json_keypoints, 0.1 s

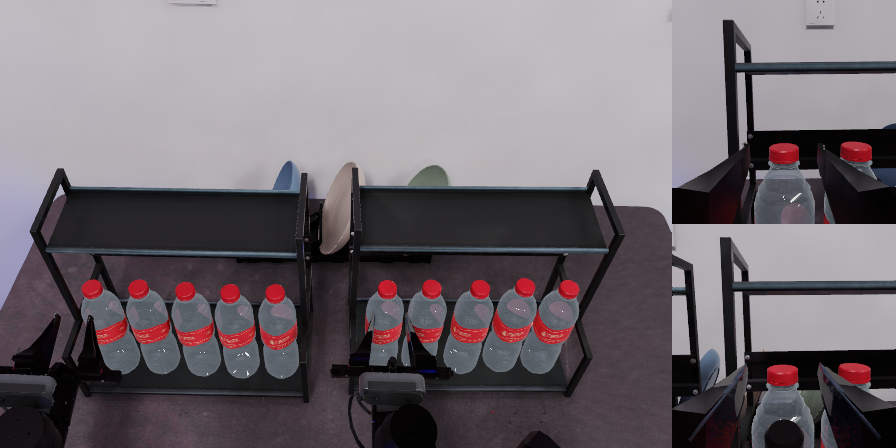R 405 -93 250, 97 -2 24, -1 -100 -1, 48. L 396 375 249, 97 -3 23, -3 -100 -1, 48. Camera -129 -7 1030, 68 0 -73, 0 -100 1
{"right": {"points": [288.6, -91.3, 220.3, 405.5, -59.5, 249.8, 404.5, -127.0, 249.3]}, "left": {"points": [279.6, 378.0, 221.1, 395.3, 340.8, 249.0, 397.1, 408.5, 249.5]}}

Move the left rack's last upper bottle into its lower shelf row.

{"done": true}
